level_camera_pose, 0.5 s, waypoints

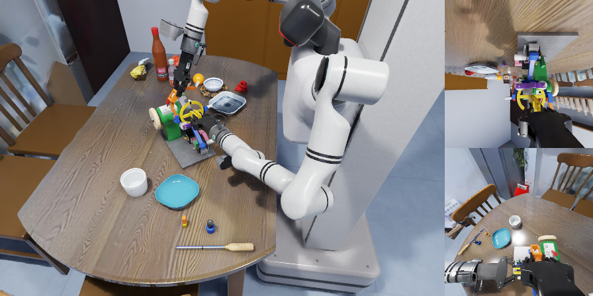R -159 539 812, -33 89 -32, -52 11 85, 24. L -94 624 777, -51 19 84, -85 -1 -52, 18. Camera 807, -1 71 70, 100 1 0
R460635453467589468448511585024 L476656444449519584415499448018

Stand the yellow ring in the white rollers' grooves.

R464637455451577460449511585000 L476656444448519583415499448000
